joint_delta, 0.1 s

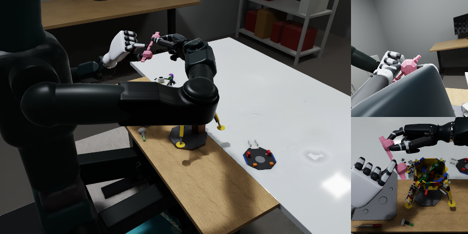R joints -81 -35 63 10 63 8 26, 422 89 376, -39 91 9, 88 41 -25, 27, tips -29 57 214, -22 100 207, -28 67 143, -46 80 131, -69 90 130. L joints -21 35 -26 -23 95 6 40, 381 74 351, 65 -74 14, -41 -19 89, 27, tips 7 70 218, 2 117 214, 16 74 153, 34 84 140, 58 94 142. Camera -34 -789 747, 42 69 -58, 85 -52 -1

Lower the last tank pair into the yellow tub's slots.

R500500500500500500500473m500500500 L500500500501500500500497t500500500i500500500
